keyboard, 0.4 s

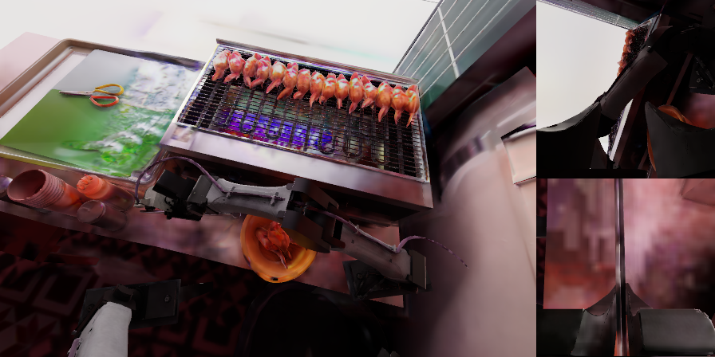R -223 657 177, -56 83 0, 0 0 100, 8. L 208 387 -123, 67 -1 75, 22 96 -19, 55. Camera 702, 5 90 43, 100 -5 0

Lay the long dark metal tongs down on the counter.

R> f8 x8
